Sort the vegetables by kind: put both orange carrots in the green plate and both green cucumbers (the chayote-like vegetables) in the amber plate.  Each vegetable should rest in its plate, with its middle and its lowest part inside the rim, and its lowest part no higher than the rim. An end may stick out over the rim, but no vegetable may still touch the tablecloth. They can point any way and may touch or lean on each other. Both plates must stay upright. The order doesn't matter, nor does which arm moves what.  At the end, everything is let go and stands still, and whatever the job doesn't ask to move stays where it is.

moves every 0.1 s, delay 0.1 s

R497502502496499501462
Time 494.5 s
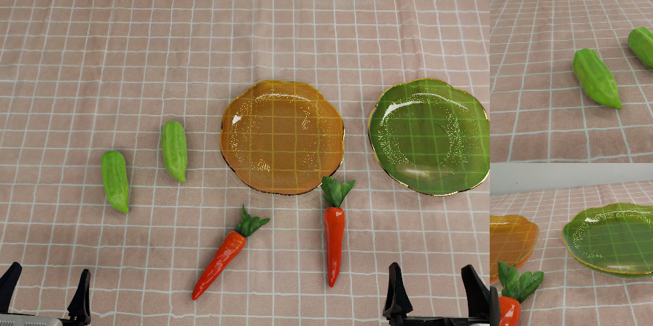C572 R566654257503525597600505496102 L422660258510535593599504488102

R494504503491497502462
R487506507483495504476
R482506510477493506495
R477509512471493506500
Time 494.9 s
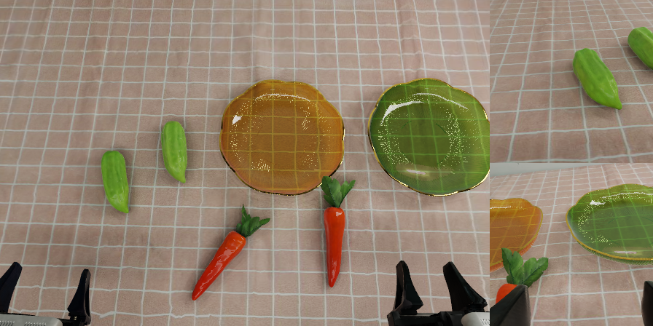C572 R564656258497540592600509499064 L422660258510535593599504488102

R474512513468493505500
R472514514466495504500
R472516514465497501500
R473518515465499497500
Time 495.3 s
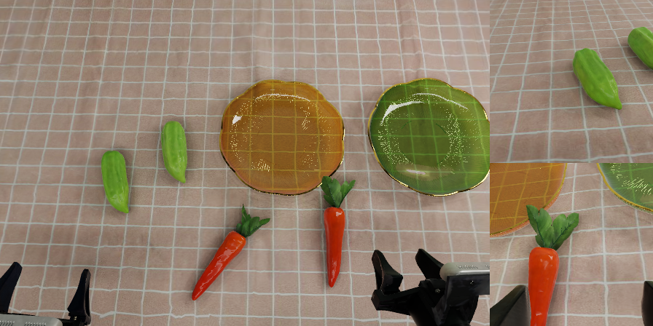C572 R554660263487570570599517502064 L422660258510535593599504488102

R472519516464500494500
R474519515468503492500
R477518513472504490500
R482516509478505490500
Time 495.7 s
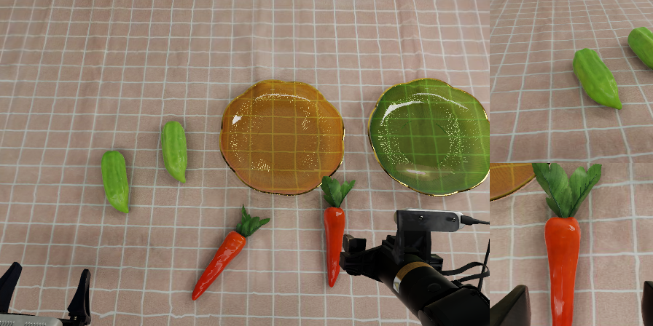C572 R545666268492592538599511495064 L422660258510535593599504488102

R486514508482505491500
R490512506486503493500
R492510505489502494500
R495508503492501495500
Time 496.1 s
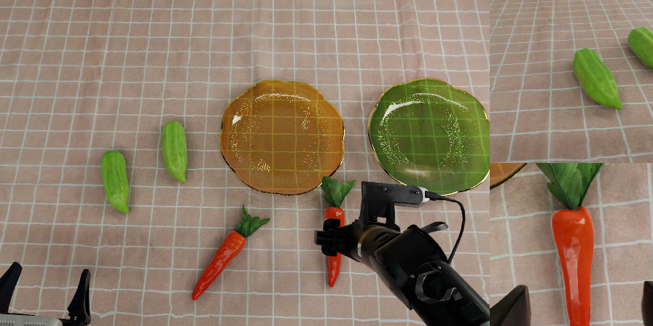C572 R541670271500597522599502489064 L422660258510535593599504488102

R496506502494501497500
R498504501496501498500
R499502500497500499500
hold
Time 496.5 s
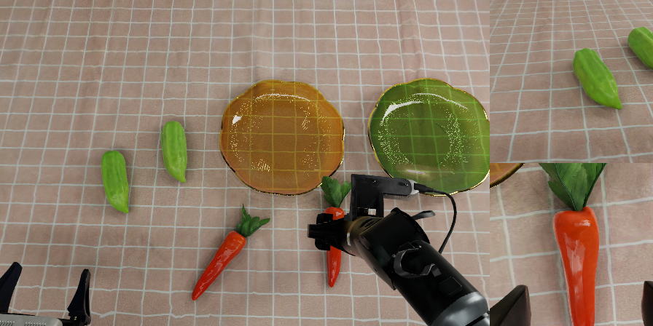C572 R540671272502598518599500489064 L422660258510535593599504488102

hold
hold
hold
hold
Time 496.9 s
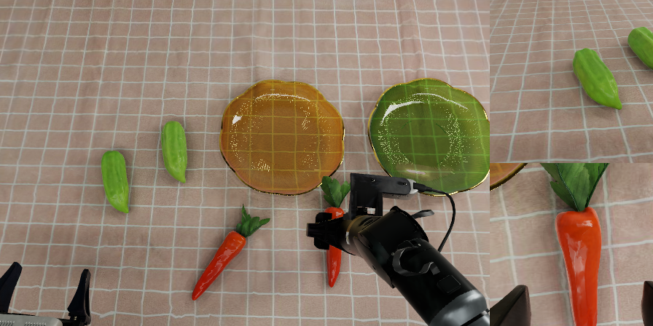C572 R540671272502598518599500488064 L422660258510535593599504488102

hold
hold
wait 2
R500508502
R501515503501499500500
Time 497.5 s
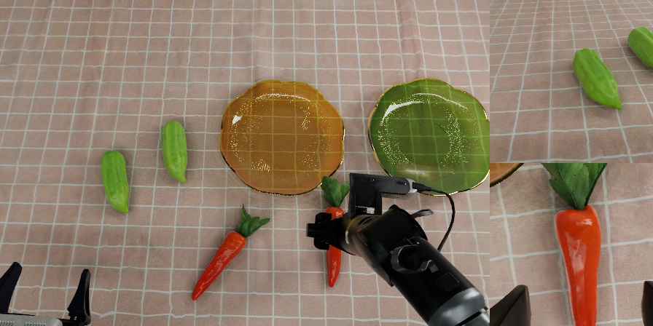C572 R540671272502599517599500488064 L422660258510535593599504488102

R501527505501497500500
R501535507502496500500
R502535508502496500500
R503532508502497500500
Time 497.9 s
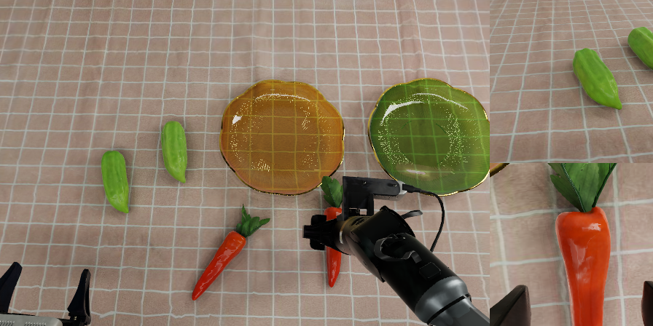C572 R539681273501599516600500491064 L422660258510535593599504488102

R503525507
R503520505500499499500
R503514504
R504510502
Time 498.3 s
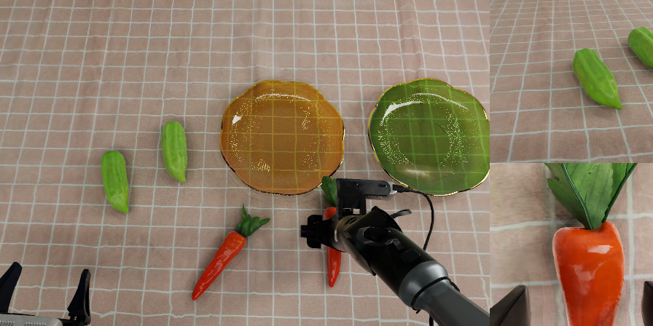C572 R539688274501599516600500493064 L422660258510535593599504488102

R504506502
R503503502
R504503501
R504502500
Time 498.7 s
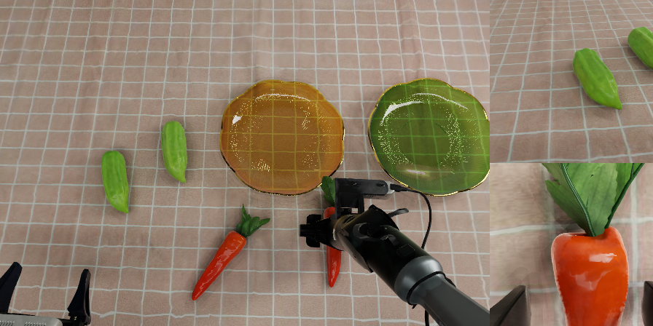C572 R539688275501599516600500493064 L422660258510535593599504488102

R504502500
R504502500
R504502500
R504502500
R504502500
R503502500
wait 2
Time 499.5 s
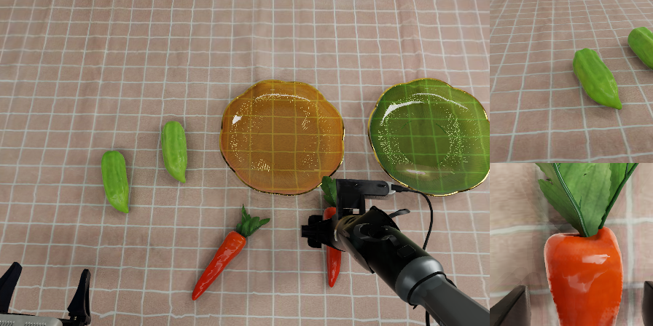C572 R540689275502599516600499494064 L422660258510535593599504488102

hold
hold
R500500500500500500460
R500500500500500500460
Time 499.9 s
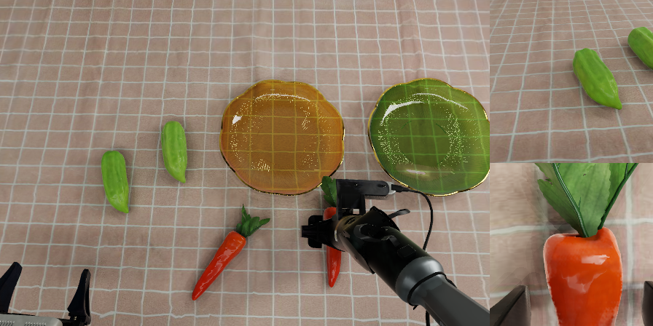C572 R540689275502599516600499494050 L422660258510535593599504488102

R500500500500500500460
R500500500500500500467
R500500500500500500469
R500500500500500500470
